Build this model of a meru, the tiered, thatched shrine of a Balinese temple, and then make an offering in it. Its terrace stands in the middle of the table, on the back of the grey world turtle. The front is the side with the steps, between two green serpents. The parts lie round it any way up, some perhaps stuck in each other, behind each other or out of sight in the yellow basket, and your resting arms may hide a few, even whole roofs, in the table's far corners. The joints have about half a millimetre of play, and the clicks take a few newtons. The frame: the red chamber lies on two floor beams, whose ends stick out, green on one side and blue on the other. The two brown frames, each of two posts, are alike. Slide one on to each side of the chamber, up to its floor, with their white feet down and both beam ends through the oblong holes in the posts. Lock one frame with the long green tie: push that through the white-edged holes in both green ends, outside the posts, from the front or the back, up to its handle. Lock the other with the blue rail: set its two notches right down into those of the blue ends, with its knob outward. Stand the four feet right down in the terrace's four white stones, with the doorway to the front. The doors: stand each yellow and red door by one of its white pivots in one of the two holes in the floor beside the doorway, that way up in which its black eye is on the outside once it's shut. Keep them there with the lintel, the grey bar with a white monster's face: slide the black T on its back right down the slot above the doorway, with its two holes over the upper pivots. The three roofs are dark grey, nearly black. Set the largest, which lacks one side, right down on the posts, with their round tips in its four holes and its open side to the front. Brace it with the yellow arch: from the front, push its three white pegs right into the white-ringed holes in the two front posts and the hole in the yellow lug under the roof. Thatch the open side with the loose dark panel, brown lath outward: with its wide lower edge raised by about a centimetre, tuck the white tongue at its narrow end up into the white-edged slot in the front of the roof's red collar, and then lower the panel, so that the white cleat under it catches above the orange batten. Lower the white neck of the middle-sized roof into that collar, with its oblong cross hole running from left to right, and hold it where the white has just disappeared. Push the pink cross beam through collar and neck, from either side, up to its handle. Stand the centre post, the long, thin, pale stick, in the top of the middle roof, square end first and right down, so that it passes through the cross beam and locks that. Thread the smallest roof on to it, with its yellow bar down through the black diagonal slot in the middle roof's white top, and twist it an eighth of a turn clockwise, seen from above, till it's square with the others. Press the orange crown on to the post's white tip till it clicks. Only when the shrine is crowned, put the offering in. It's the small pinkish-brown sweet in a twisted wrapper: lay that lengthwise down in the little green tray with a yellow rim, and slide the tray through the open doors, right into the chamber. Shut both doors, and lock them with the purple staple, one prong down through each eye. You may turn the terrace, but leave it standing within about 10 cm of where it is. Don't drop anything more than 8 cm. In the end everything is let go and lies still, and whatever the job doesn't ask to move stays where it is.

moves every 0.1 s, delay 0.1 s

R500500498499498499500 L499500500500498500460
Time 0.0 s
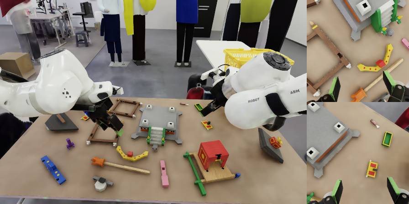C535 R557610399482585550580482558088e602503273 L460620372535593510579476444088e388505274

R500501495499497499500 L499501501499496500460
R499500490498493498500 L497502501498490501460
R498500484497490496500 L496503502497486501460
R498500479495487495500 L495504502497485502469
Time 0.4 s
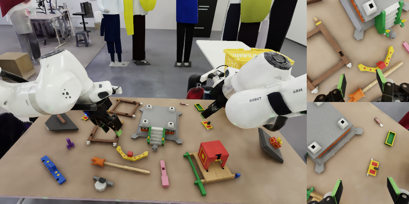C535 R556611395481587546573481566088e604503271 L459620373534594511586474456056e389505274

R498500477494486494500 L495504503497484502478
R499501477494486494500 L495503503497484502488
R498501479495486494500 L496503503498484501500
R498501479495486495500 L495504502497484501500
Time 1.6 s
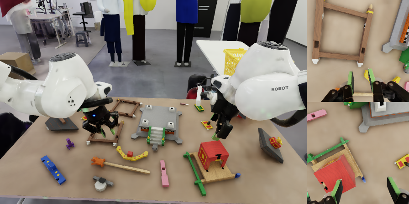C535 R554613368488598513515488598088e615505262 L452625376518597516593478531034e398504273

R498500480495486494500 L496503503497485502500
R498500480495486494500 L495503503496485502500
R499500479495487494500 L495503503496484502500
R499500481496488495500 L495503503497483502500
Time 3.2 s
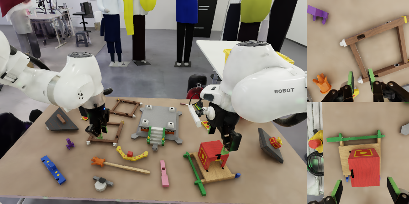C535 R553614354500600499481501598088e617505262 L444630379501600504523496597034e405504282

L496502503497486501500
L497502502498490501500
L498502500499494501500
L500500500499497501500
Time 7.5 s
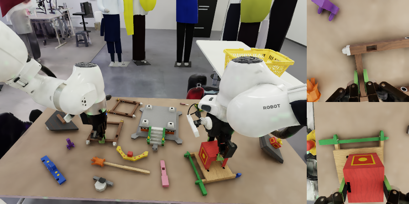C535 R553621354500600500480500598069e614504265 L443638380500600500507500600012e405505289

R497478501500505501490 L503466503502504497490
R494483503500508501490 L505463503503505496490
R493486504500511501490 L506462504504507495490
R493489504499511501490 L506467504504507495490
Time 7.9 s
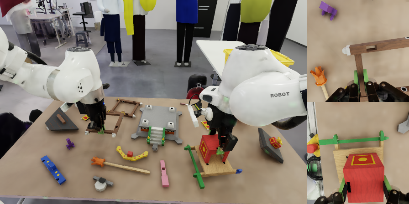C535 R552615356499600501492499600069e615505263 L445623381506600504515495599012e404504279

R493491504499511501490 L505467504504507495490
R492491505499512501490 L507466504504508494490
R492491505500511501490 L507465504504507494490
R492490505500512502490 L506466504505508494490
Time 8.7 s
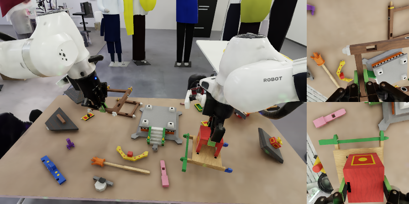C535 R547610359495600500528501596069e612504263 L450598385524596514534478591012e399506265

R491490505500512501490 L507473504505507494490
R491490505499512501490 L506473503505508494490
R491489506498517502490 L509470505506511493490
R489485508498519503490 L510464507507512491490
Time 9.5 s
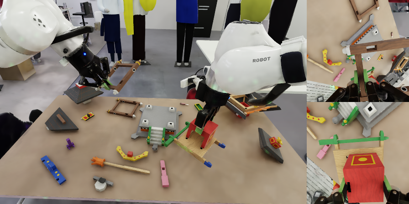C535 R541603365490599501571507570069e608504266 L458574388549585520551453572012e391507262

R488487507498518503490 L510478507507512491490
R488487507498519503490 L511481507507513490490
R489486507497519502490 L511484508508513490490
R488486507497519502490 L512487508508514490490
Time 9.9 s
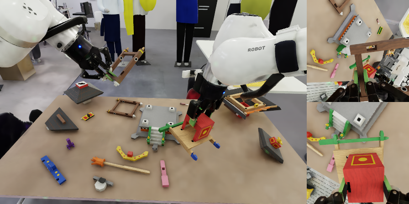C535 R537599368486599502588511547069e606503267 L462567390564575518556439556012e388506265

R488486507497519503490 L512489508508514490490
R488487507497517503490 L512493508508514490490
R489488506497516502490 L511495508509513490490
R488487507497518502490 L511499507509513489490
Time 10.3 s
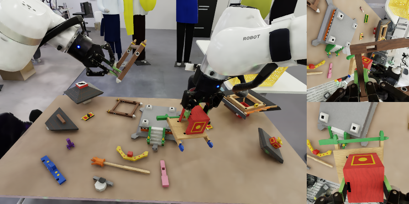C535 R534596371484599502596515525069e604503268 L466565393575565513556427539012e386506270

R488486507497519503490 L511502508508513489490
R489486506496518503490 L511507509508514490490
R489486506496518503490 L512508509508514490490
R487486507496518503490 L511511508508513490490
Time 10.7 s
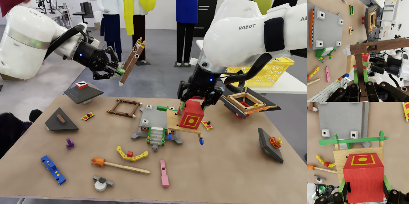C535 R530591374480598502598520493069e602503270 L472568395587550502549414517012e388505281

R488486507496519503490 L510514508508513490490
R488486506496519502490 L509518507508512491490
R488486507496518502490 L509519508507510492490
R487486507496518503490 L506515506505507494490
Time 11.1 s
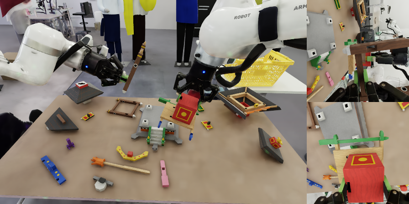C535 R526587377478597503591522465069e600503273 L475576397592539492539408500012e394505292

R488487507495518503490 L504509504503505496490
R489487506495518503490 L501502503502502499490
R488486506495518503490 L500499502
R488485507495518503490 L500497501
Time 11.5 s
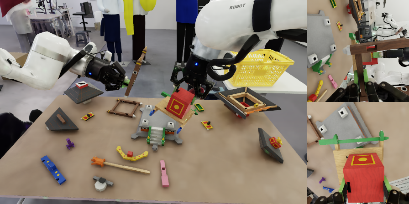C535 R522583381474597503577522440069e598503275 L476579398593536490536407496012e397506297

R488486506495518503490
R487486507495518503490
R488486506495518503490
R488486506494518503490
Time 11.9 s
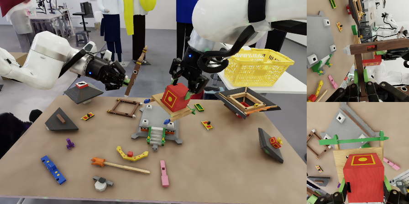C535 R518579384472596504557520420069e597503278 L476579398593536490536407496012e397506297

R488486506494518503490
R488486506494517503490
R488486506495516503490
R489486506494516503490
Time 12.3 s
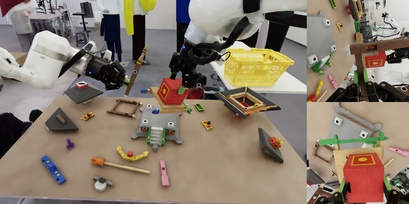C535 R515576387469595504536515408069e596503281 L476578398593536490536407496012e397506297

R488486506494517503490
R488486505494517503490
R489488504495514503490
R492490502496510502490
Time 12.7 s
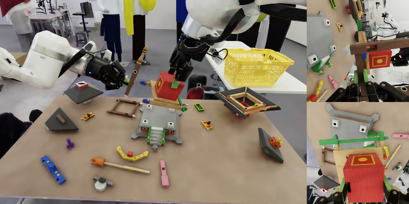C535 R511571390466594505509508401069e594504284 L476578398593536490536407496012e397506297

R493491503496509502490
R493491502497508502490
R493490502497508502490
R494491501497507501490
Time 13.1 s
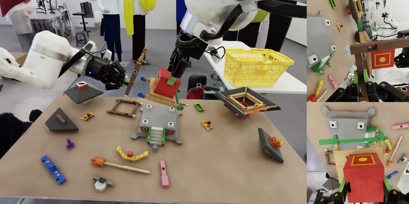C535 R509570391465593505496504400069e594504285 L476578398593536490536407496012e397506297

R494492501498505501490
R494493501498505501490
R496494500499503501490
R496495499
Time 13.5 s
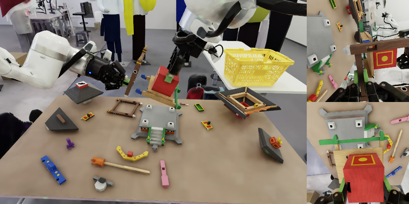C535 R508568392464593505489501401069e594504286 L476578398593536490536407496012e397506297

R497496499
R497496499
R497496499
R498497499
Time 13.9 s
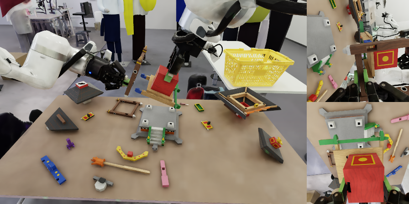C535 R507568392464593505489501401069e593504286 L476578398593536490536407496012e397506297

R499498499
hold
hold
hold
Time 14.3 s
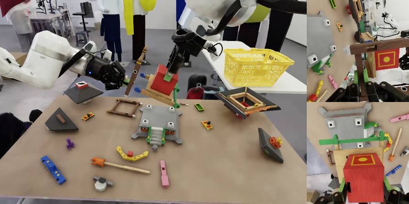C535 R507567392464593505489501401069e593504286 L477578398593536490536407495012e397506297

hold
L502500500
L503501499
L506501498
L507502498
L506501499
L505501500
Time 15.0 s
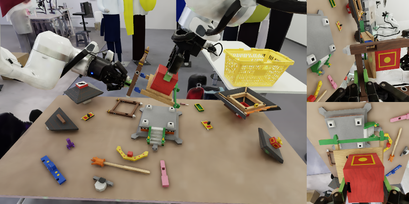C535 R507567392464593505489501401069e593504286 L479579397592537489536407495012e397506297

L505501500
L506502499
L507503500
L505503501
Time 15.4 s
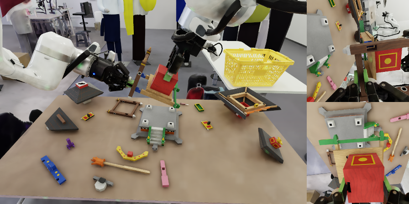C535 R507567392464593505489501401069e593504286 L480579397592537489536407496012e398506297

L504502501
L503501501
L502501501
hold
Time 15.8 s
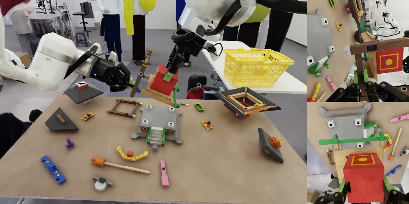C535 R507567392464593505489501401069e593504286 L481580397592537489536407496012e398506297

hold
hold
hold
hold
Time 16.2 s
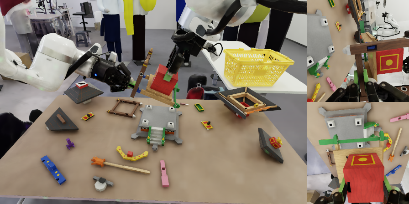C535 R507567392464593505489501401069e593504286 L482580397593536490536407496012e398506298

L502501500
L504501500
L508503499
L509503499
L508503499
L506502499
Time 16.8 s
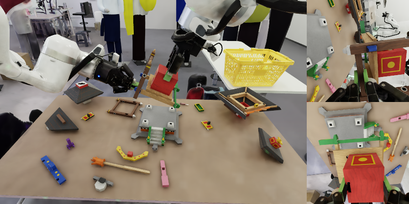C535 R507567392464593505489501401069e593504286 L485581396593536490536407496012e399506298

L505501499
L507502499
L506501499
L505501500
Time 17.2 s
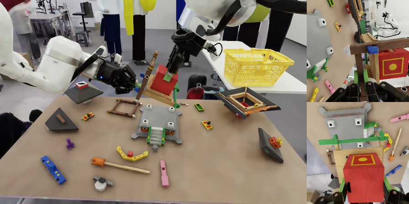C535 R507567392464593505489501401069e593504286 L487582396593536490536407496012e400506298

L505501500
L504500500
L502500500
hold
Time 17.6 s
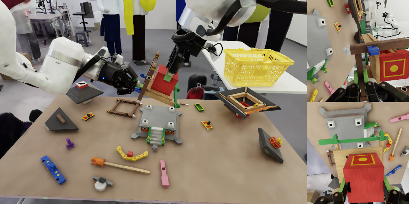C535 R507567392464593505489501401069e593504286 L488583396593536490536407495012e400506299

hold
L500499500500500499518
L501499500500500499518
L501499499500500499518
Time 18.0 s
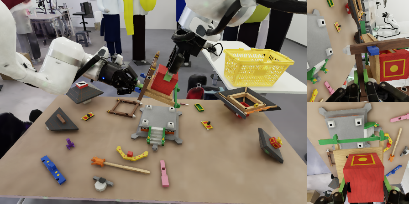C535 R507567392464593505489501401069e593504286 L488582396593536490535407496020e400506299

L500501499500501500510
R502500501
hold
hold
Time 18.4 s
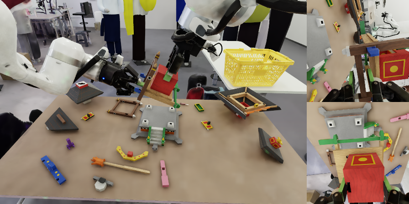C535 R507567392464593505489501401069e593504286 L488582396593535490535407495030e400506299

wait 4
L496498501
L493497501
L488495501
L487495501
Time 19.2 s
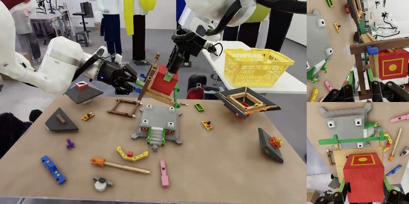C535 R507567392464593505489501401069e593504286 L486582397593536489535407495030e400506299

L488496501
L490497500
L494498500
L494497500
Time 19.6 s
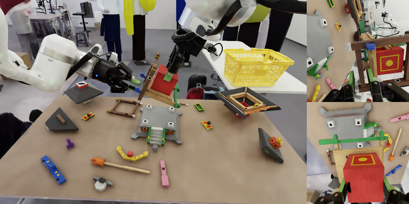C535 R507567392464593505489501401069e593504286 L482580397593536489535407495030e398506298

L494498500
L493497500
L493497500
L496498500
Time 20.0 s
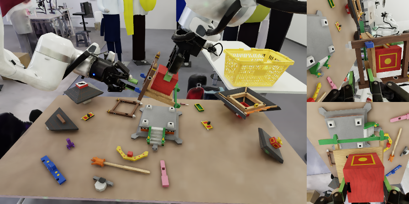C535 R507567392464593505489501401069e593504286 L479579397593536489535407495030e398506298

hold
hold
hold
L496503498499499502506
L492505495498497504506
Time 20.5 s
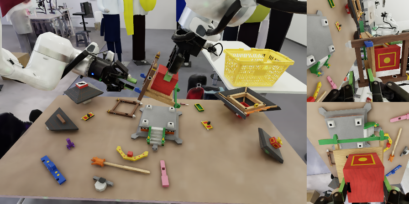C535 R507567392464593505489501401069e593504286 L479579397593536489536407496031e397506297

L483510489496495507505
L477514484494494509500
L473518482494493511500
L474518482494493511500
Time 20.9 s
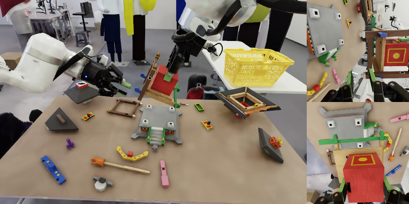C535 R507567392464593505489501401069e593504286 L470585392588547493547412507036e392505290

L485510488497495506500
L484510489497496506500
L479515487495494509500
L481513487496495508500
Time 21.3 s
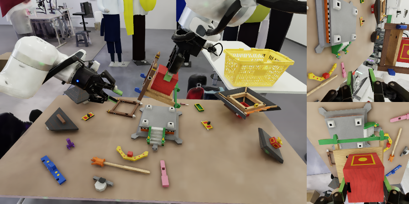C535 R507567392464593505489501401069e593504286 L462591387582556496556419517036e388505282

L481510485496495508500
L478516486494494510500
L481513488496495508500
L481511486496494507500
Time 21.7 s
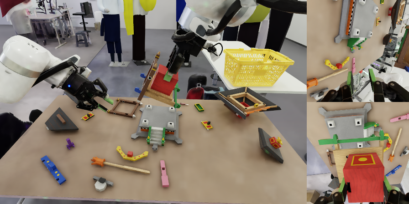C535 R507567392464593505489501401069e593504286 L454595381576565498563427526036e385505275

L478516485494493510500
L481513487496495508500
L481511487496495507500
L478516485494494509500
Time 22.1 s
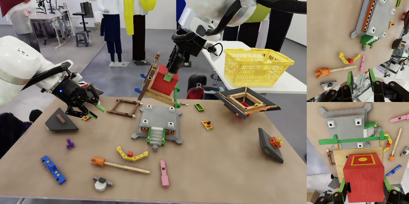C535 R507567392464593505489501401069e593504286 L446601376569573499568436537036e384506268

L483512489497496507500
L483508489497496507500
L479514486495494510500
L481514487496495508500
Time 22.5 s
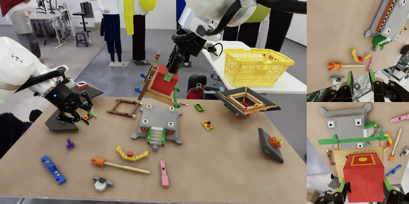C535 R507567392464593505489501401069e593504286 L437607371558581498572449546036e384507263

L481511486496495507500
L477515485494494509500
L480513487495495508500
L482511487496495507500
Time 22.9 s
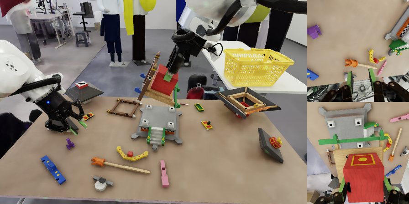C535 R507567392464593505489501401069e593504286 L429612365550586496573460555036e386508258

L478514484495494510500
L480512487496496508500
L481511487496495507500
L478515485494494509500
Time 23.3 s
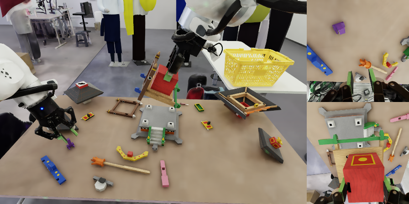C535 R507567392464593505489501401069e593504286 L421616360541591494572472563036e389509254

L480513487495495509500
L482510488496495507500
L482511487496495508500
L482512487496496507500
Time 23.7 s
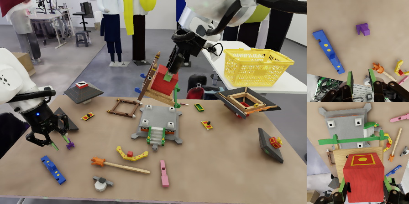C535 R507567392464593505489501401069e593504286 L413622355530595489570486570036e392509253

L487508491497497506500
L489507492497497505500
L489507493498497504500
L491506494498498503500
